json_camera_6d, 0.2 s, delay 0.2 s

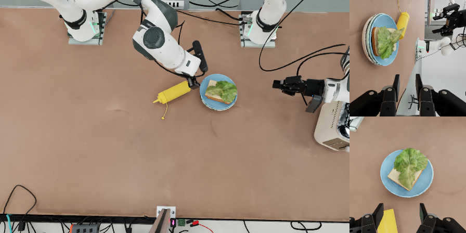R 93 -166 926, 45 19 87, 23 92 -32, 62. L 454 -145 939, -92 -17 36, -28 -38 -88, 28. Camera 1051, 0 -32 -95
{"right": {"position": [0.093, -0.166, 0.926], "rotation": [0.863, -0.343, -0.372, 0.229, 0.920, -0.318], "gripper": 0.062}, "left": {"position": [0.454, -0.145, 0.939], "rotation": [-0.289, 0.908, -0.303, -0.280, -0.383, -0.881], "gripper": 0.028}}

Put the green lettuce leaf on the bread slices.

{"right": {"position": [0.086, -0.173, 0.942], "rotation": [0.870, -0.339, -0.358, 0.236, 0.924, -0.301], "gripper": 0.062}, "left": {"position": [0.454, -0.145, 0.939], "rotation": [-0.289, 0.908, -0.303, -0.279, -0.383, -0.881], "gripper": 0.028}}
